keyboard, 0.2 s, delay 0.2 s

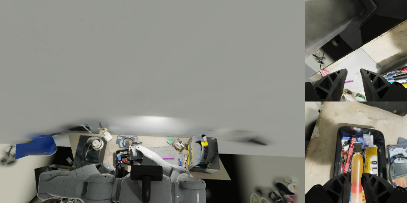R -178 1405 293, -38 92 10, -13 -16 98, 17. L -153 1369 165, 57 82 6, -62 38 69, 22. Camera 1485, 1 87 50, 100 -1 0

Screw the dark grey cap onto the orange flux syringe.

R> a2 f5 w1 x17 L> x1
